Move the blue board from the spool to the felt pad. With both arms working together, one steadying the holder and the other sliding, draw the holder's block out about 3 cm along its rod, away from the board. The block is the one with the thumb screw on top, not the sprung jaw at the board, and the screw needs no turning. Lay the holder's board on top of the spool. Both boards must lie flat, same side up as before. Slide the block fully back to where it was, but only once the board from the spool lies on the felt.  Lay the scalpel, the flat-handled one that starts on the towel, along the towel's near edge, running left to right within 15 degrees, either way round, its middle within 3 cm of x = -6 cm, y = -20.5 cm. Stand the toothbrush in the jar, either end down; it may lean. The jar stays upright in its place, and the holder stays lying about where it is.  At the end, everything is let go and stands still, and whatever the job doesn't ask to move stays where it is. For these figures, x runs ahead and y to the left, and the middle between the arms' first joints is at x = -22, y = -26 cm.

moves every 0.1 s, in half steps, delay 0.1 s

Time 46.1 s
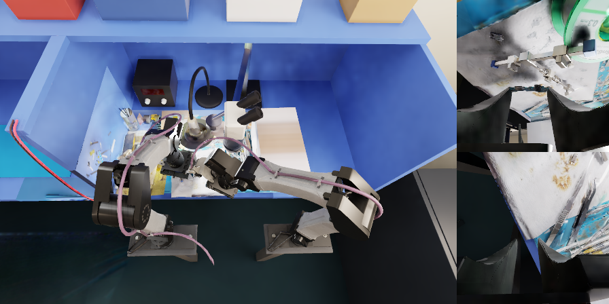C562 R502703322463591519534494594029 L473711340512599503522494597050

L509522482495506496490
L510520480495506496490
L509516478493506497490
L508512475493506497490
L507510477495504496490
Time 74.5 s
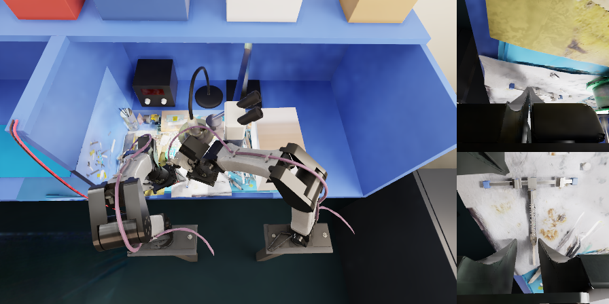C562 R486708334470594514526494596030 L462712333527596505466505594000

R571458476522526521500 L437442525523532528500
R601490466520536525500 L427434517529548541500
R614512478512544520500 L425420516535562552500
R606516498505548519500 L425414516536570557500
R573520522502538516500 L432406514534576556500
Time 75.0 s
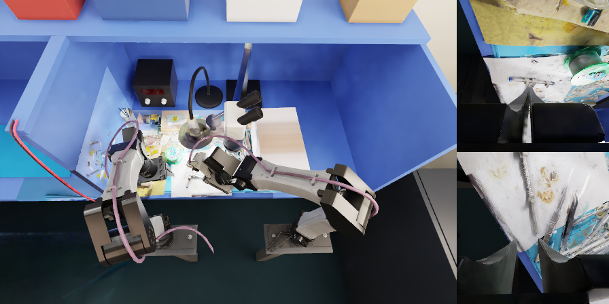C562 R503704328459585532547490588030 L451698334507598516500483599000

R553524534500530511500 L437400514530578555500
R529518524500516504500 L443392514529580552530
R522512511499508502500 L445388515529582552530
R516510504 L447382514529582552520
R516510504 L449378510529582552500
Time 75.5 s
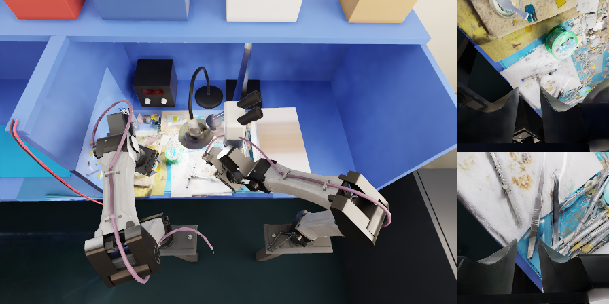C562 R507706332459584536555491583030 L443681335493594533548474584030

R514508501 L448374508531582553500
R514508501 L447370505531584553500
R511504500 L442366501531584553500
R504498501 L435364501532584555500
R499496502 L434374500532576555500
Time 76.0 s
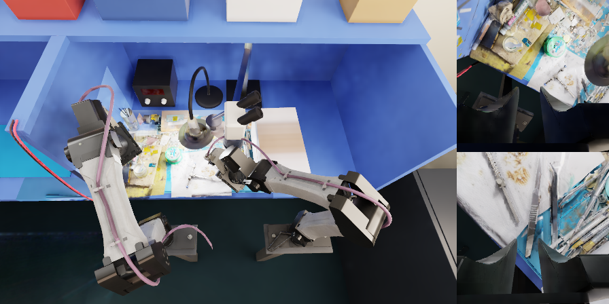C562 R509707332460584536556491582030 L431657334485583554586484549030

L436386499529570552500
L462424504520552536500
L484456513513538522500
L501476515509526510500
L502478511509514505500
